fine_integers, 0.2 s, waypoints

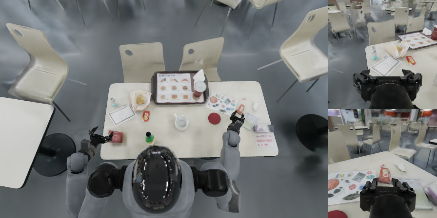R 467 -560 52, 75 -46 -47, -52 -85 0, 44. L 300 347 174, 78 -22 -59, -28 -96 -1, 102. Camera -18 -14 1363, 36 0 -93, 1 -100 1
46723,-55998,5218,23817,-6688,14343,4436,29973,34708,17429,26763,-3832,13566,10177

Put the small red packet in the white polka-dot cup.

46298,-54118,6051,24592,-5513,14606,3800,29973,34708,17429,26763,-3832,13566,10180
